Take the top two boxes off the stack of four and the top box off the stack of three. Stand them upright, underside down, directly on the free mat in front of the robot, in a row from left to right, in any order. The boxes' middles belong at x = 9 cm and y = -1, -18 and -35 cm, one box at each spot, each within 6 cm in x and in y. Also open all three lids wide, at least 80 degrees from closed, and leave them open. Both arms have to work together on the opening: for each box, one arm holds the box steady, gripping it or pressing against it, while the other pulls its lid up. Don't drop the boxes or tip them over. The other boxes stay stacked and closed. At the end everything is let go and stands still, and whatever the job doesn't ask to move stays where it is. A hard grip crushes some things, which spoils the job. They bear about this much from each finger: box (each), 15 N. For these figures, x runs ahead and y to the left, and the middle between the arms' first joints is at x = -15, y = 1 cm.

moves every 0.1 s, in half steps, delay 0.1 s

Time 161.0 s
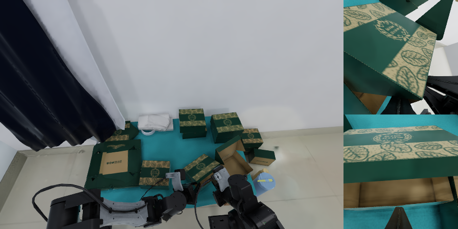C552 R539688304463569563586499551000 L525684301572537559557420481000

R494500497 L496546498497500512500
L496552498497500512500
L496558498497500512500
L496558498497500510500
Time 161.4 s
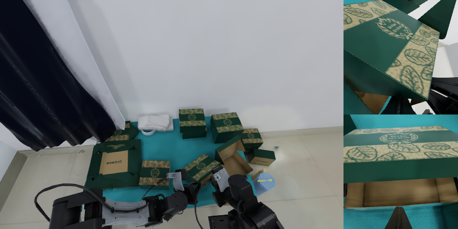C552 R538688303462569562585500553000 L525686301572538559558421481000

L496556498499500508500
L494552497499500510500
L490558497497500512500
L490558497497500512500
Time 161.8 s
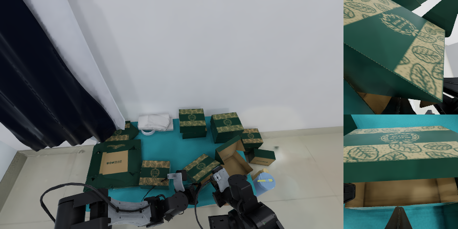C552 R538688303462569562585500553000 L525688301572537559557420481000

L488556497497500512500
L488552497497500512500
L488548497497500510500
L488548497497500510500
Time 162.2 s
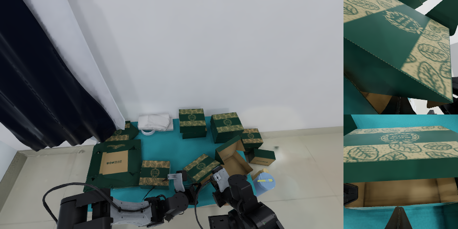C552 R538688303462569562585500553000 L526689301572537559557420481000

L486550496497500512500
L486550496496500514500
L486542496497500512500
L488530497499500508500
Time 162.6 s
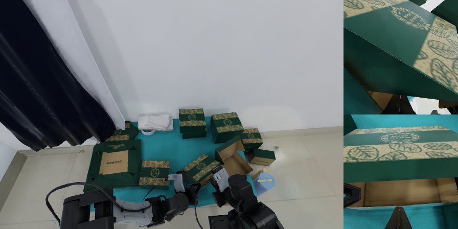C552 R538688303462569562585500553000 L525692301571539558558421481000

L490520497499500506500
L492518497
L492518497
L492518497
L492518497
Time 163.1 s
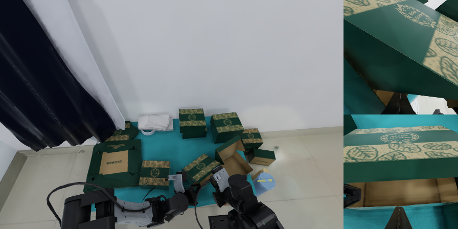C552 R538688303462569562585500553000 L525692301571539558558421481000

L492516497
L494516497
L494516497
L494514499
L494514499
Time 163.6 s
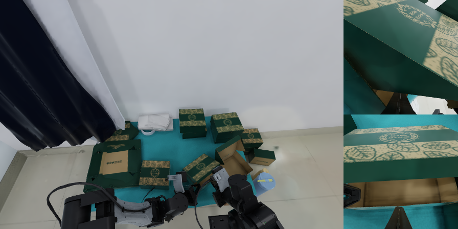C552 R538688303462569562585500553000 L525692301571539558558421481000

L496512500
L496512500
L496512500
L496512500
L496512500
L496512500
L496510500
L496512500
L496512500
L496510500
R497500506500498500500 L496512500
R497502510 L496514500
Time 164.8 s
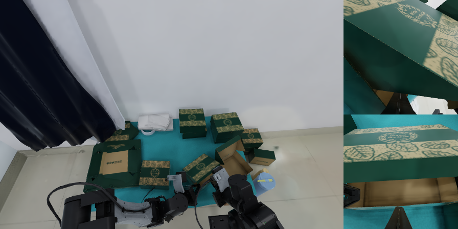C552 R538688304461568562585500553000 L525692301571538559558421481000

R492502517498494498500 L496516500
R488504519496490498500 L494516497
R484492518494490499500 L494516497
R482480514496492500500 L494516497
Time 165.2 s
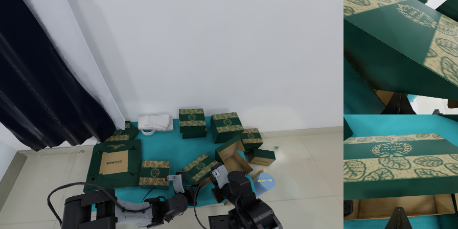C552 R537688308462569562585499553000 L525692301571538559558421481000

R478460516498494502500 L494516499
R477436523504496504500 L494518499
R474422533505498505500 L496518500
R473420539 L496518500
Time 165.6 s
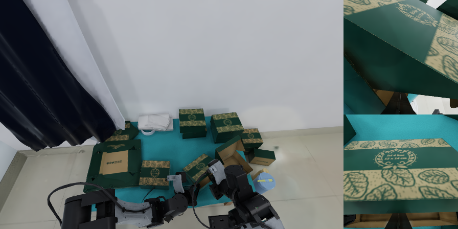C552 R534685310461571558583499556000 L525692301572538559558420481000

R469424545496500500500 L496516500
R468428551491502495500 L496516498
R465434556485504490500 L496516498
R467444555481504488500 L496516500
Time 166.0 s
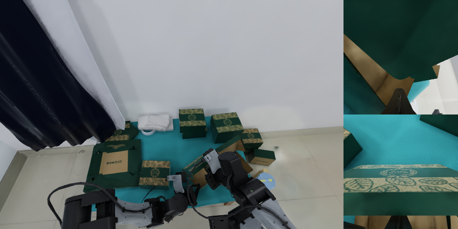C552 R529676317463577552582500557000 L525692301572538559558420481000

R475456541487504490500 L496516500
R477462538491504493500 L496516500
R478466532493504493500 L496516500
R478466536493504493500 L496516500
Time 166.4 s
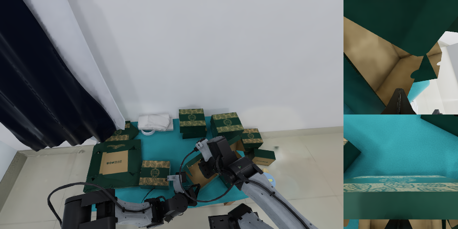C552 R526674322470585543582501557000 L525692301572538559558420481000

R480470532495502495500 L496516500
R483472528496502498500 L496516500
R483474524498502498500 L496516498
R483476522498502498500 L496516500
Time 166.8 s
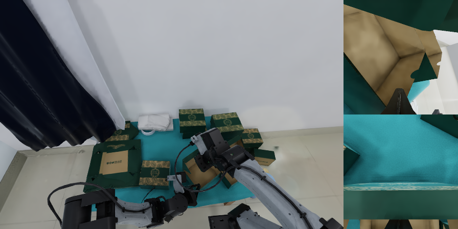C552 R524673325473588539582500557000 L525692301571538559558420481000

R483476524498502498500 L496516500
R483476522498502498500 L496516500
R486476518 L496516500
R488478513 L496518500
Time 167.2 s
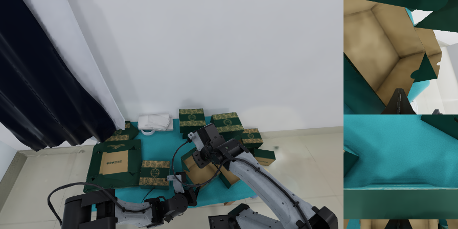C552 R523672327475590536582500557000 L525692301571538559558420481000

R491478511 L496516498
R493480511 L496518500
R493480511 L496516500
R493480509 L496516498
R493484507 L496516500
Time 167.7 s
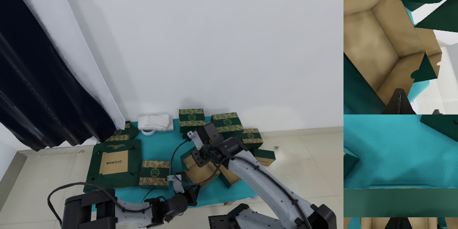C552 R522671328475589537583500556000 L525692301571538559558420481000

R496490504 L496516500
R498496502 L496516500
L496516500
L496516498
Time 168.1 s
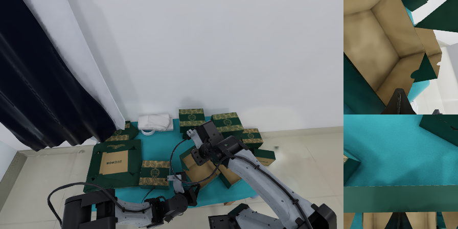C552 R522670329475589538583500556000 L525692301571538559558420481000

L496518500
L496516500
R505502491 L496516500
R512502483 L496516500
R524504465 L496516500
R534506448 L496516500
R544510437 L496514500
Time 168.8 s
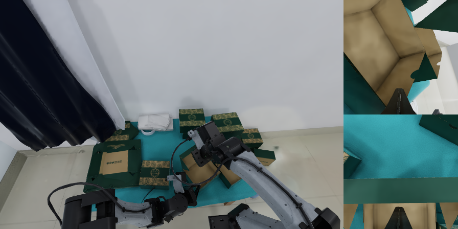C552 R524668325474589539583500556000 L525692301571538559558420481000

R546512435 L496512500
R541500444 L496500500
R536488452 L496486500
R526476465 L496472500
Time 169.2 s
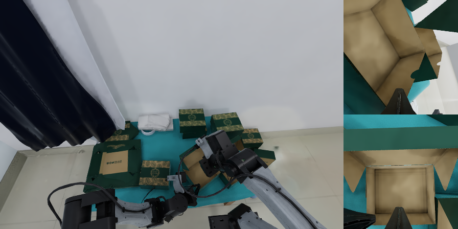C552 R530666315476589537583500555000 L524692301571539559559421481000

R519458476 L500458500
R514442488 L504442502
R511438489506498503500 L507426505501500494500
R509450491506498503500 L513418508501500488500
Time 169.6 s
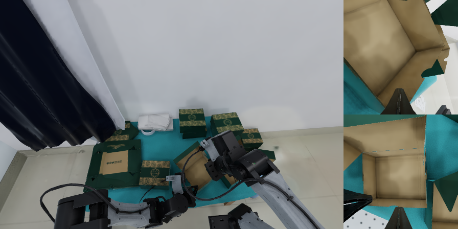C552 R533659311477590536584499555000 L522693299568546557565426482000

R507462493 L519408510504500482500
R504480496 L525408511505498478500
R502490498 L527408511505498478500
R502496500 L529408513505500476500
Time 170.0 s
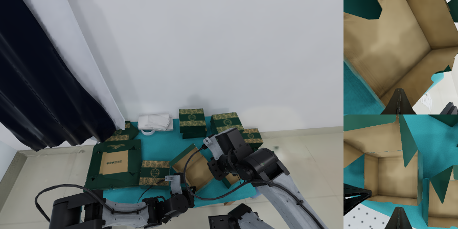C552 R533654311476589538583499555000 L520694299566549557568429483000

R502498498 L529408513505500476500
L529408511505500474500
L529408511505500474500
L529412511505500476500
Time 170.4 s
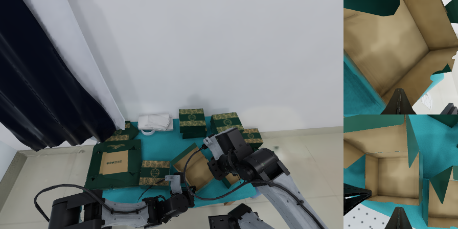C552 R534654311476589538583499555000 L521691300566548557567428483000

L525430507504500480500
L514460504503500488500
L506488499
hold
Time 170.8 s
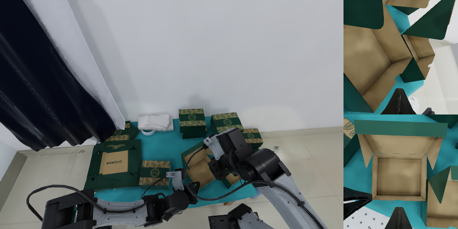C552 R534654311476589538583498556000 L523683301570542559561423482000

hold
hold
hold
hold
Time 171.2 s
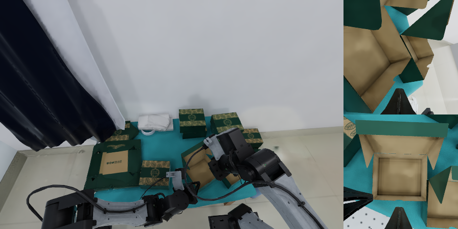C552 R534654311475589538583499556000 L524683301570541559561423482000

hold
R495504493498502500500 L486498496500504502500
R486506486498506500500 L473496493500508504500
R473512477500512500500 L446492484501516508500
R466516468500520500500 L420500480500522516500
R477520475500526498500 L424512481500522518500
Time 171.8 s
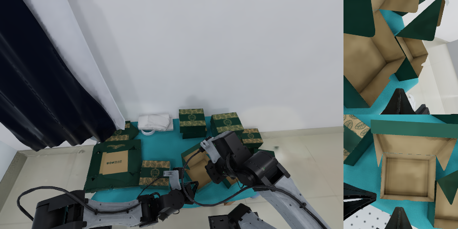C552 R528653306472589537581501558000 L518678300573540556560423478000

R476530479500534496500 L423516483500528520500
R470534478500538496500 L417522484499532522500
R472534483500538496500 L421524485499532522500
R463538490502542496500 L428522498500536520500
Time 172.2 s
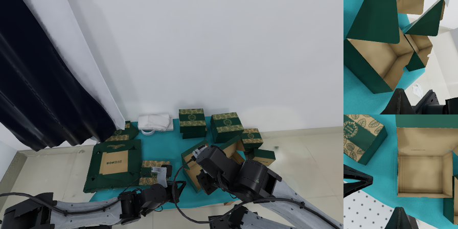C552 R521655299474589539585502552000 L505675300575544549562427471000

R451546490505544495500 L429528508499540524500
R456542495507540495500 L439534507499536522500
R456542497508542497500 L445530508500542520500
R450540498510540499500 L444532512497546522500
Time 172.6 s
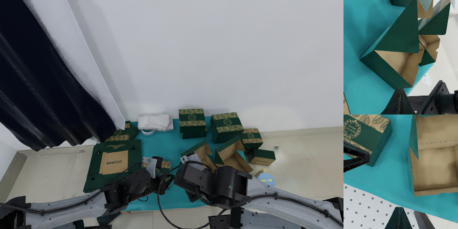C552 R512661296483590540592499540000 L495675306577551540564433462000

R450538498510536499500 L448528514498542520500
R446538498510536501500 L464510518501544512500
R438534497510534503500 L471496527503548508500
R438528499511532505500 L473500527503544508500
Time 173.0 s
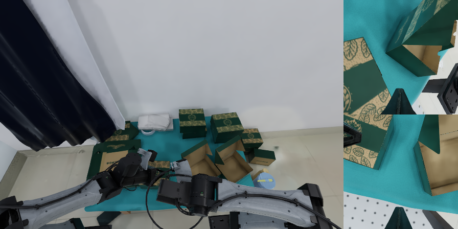C552 R504669293492590542596496527000 L485678313575560528565440454000

R431526502511530507500 L481512528503544510500
R427528505513530508500 L484518530501546512500
R429530506513528506500 L488518537501542510500
R429536506511528505500 L489518541503542508500
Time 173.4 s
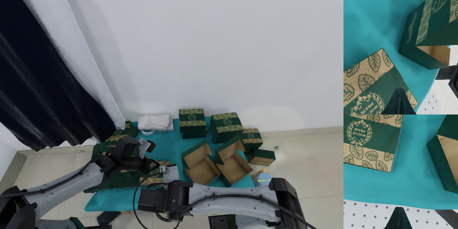C552 R493675292498590544599496515000 L480679321573567515562445444000

R427538507511528505500 L491518543503542508500
R427538507511526505500 L493520543503540506500
R437540507511522505500 L496522538504536504500
R445538508513518506500 L497524528504530502500
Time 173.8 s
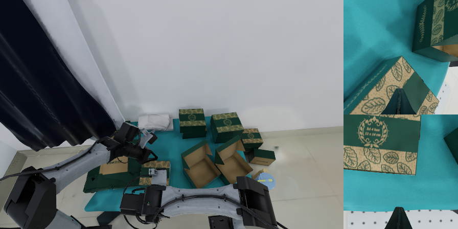C552 R483683292503590544600496503000 L478681330570572504555450434000

R453532509514514504500 L498524520502526502500
R465524508512510503500 L497522512498520502500
R473522511512508503500 L500522504496514500500
R477520511512506503500 L500524498494510497500
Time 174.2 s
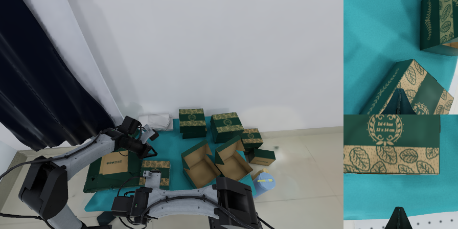C552 R478688293504589545600497497000 L477683334568573500550454427000

R480522512512504501500 L499526494492506497500
R484520512510502499500 L499526494490504499500
R486518514510502499500 L499526494490504499500
R488514513510502499500 L501524494490504499500
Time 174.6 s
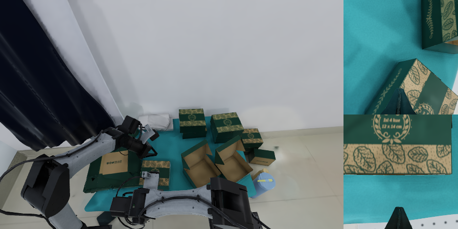C552 R476690293504589545600498496000 L477684334568574499548454425000

R488516513510502499500 L501524494490502497500
R488518513510502499500 L500522496490502497500
R490518513510502499500 L501522494490502497500
R494514513510502499500 L499522492488502497500
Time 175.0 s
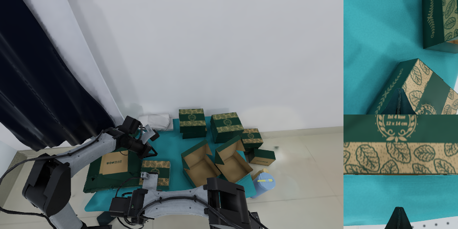C552 R474692293503589545600498496000 L477685334568574499548455425000

R499510512510502497500 L501520492488502497500
R501510512510502497500 L501520492490502497500
R501510512510502497500 L501520492490502499500
R501510512510502497500 L499516494492500499500
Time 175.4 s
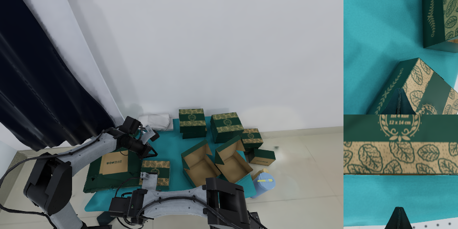C552 R474692293503589546600499496000 L477686334568573497547453426000

R503508510508502497500 L499510494494500499500
R503506506506502497500 L498506496
R502504502 L498506496
L498506496
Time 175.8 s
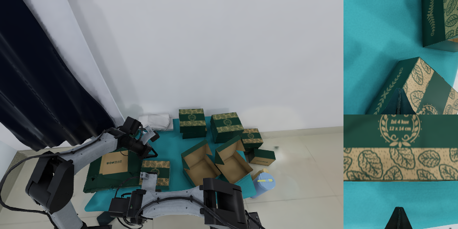C552 R474693295504587549600498495000 L477687334569573495547451426000

L498504496
L498504496
L498504498
L498504498
L498504498
L498504498
L498502498
L498504498
L498504498
L498502498
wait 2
R500506500 L502508502
R500512500 L504516504
R500518504 L505528505
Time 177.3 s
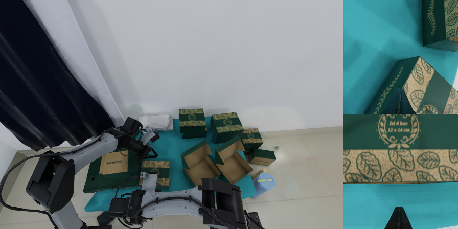C552 R474694295505587550600498495000 L477688334568573494547450427000

R501520506 L507534507500498500500
R505518505 L505526505
R509514509 L504520496
R508510515 L505514495
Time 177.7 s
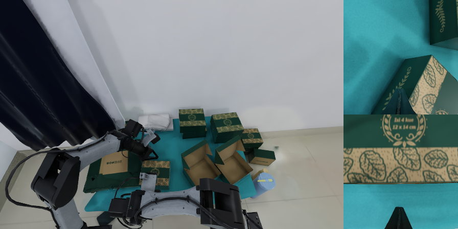C552 R473695295503587550600499495000 L477693334568573494548450428000

R510510515 L505510495
R510510515 L505504493
R510508515 L505500489
R508508517 L502498484
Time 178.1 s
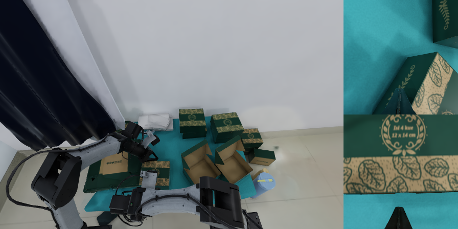C552 R473695298504587550600499494000 L477695333569573495548450428000

R509508513 L502496484
R509508509 L504496482
R509508509 L504494482
R509508509 L504496482
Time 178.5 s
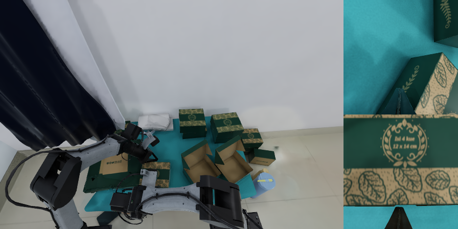C552 R473696299504587550600499495000 L476696333569572496549450429000

R509508509 L504496482
R509508509 L504494482
R509508509 L504496482
R509504509 L504496482
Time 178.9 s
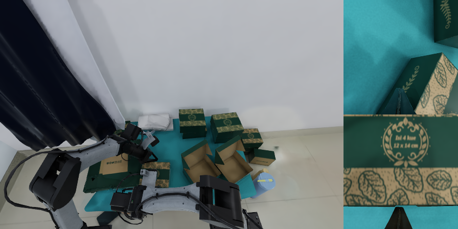C552 R473696299503587548600499495000 L476696333569573497549450428000

R507500511 L506496487
R505498511 L505496489
R505496511 L507496491
R505496511 L507496491
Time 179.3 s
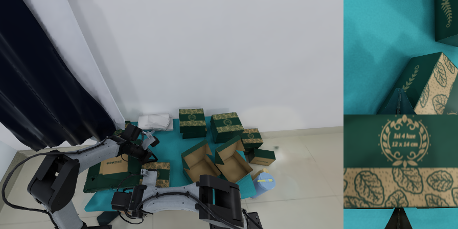C552 R473697298504588547600498496000 L476696332568574498550453427000

R505496511 L507496491
R505496509 L505496491
R505496509 L505496491
R503496508 L505496493
R501494510 L505498495
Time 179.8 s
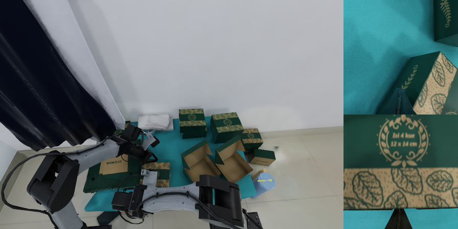C552 R474697298504588547600497496000 L476695332568574498549453427000

R501494508 L505498495
R501494508 L505498495
R501494508 L503498494
R501494508 L503500494
R501494508 L503500494
R501494508 L503500494
R501494508 L503500494
R501494508 L503500494
R501494508 L503498494
R499492508 L503500494
R501490508 L503500494
R501486506 L503500494
R501482506 L503500494
R499474506506502501500 L503500494
R497468506508502503500 L503500494
R493464507507502505500 L502500496
R487460509509502507500
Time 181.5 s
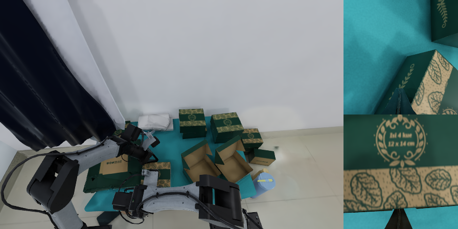C552 R476697298507588547600494496000 L477695331569573497548452427000

R485460508509502509500
R479460510509502511500
R477460509511502511500 L498504500
R477460509511502511500 L498504502
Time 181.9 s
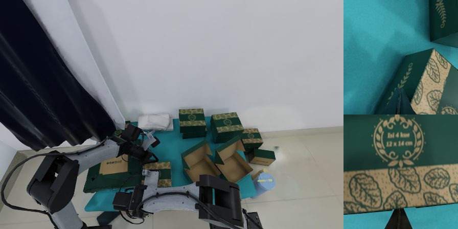C552 R477697298509588547600492496000 L477695331569572497548451427000

R477460509511502513500 L498504502
R475460509511502513500 L498504502
R479464510509502511500 L498504502
R479464510509502511500 L498504502
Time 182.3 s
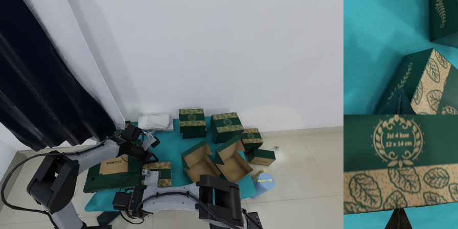C552 R477696298509588547600492496000 L477695331569572497548451427000

R479470510509500511500 L498504502
R481472510509500511500 L498504500
R481472508509500511500
R483472508509500511500 L498504502
R483474510509500511500 L498504500
R483474508509500511500 L498504502
